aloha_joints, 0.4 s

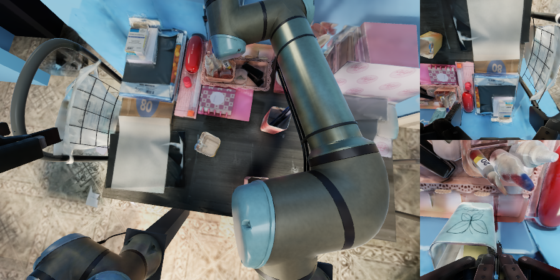R joints 109 -31 37 -122 -100 16, 875 96 156, 45 -2 -89, -2 100 -3, 3. L joints 73 -126 111 -104 -82 -14, 380 361 439, 49 0 -87, 0 100 0, 88. Camera 364 45 688, 15 9 -98, 13 -99 -7
[1.273, -2.196, 1.937, -1.822, -1.439, -0.249, 1.00, 1.900, -0.542, 0.653, -2.130, -1.743, 0.277, 0.03]

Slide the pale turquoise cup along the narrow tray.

[1.273, -2.196, 1.937, -1.822, -1.439, -0.249, 1.00, 1.868, -0.592, 0.761, -2.200, -1.728, 0.241, 0.00]
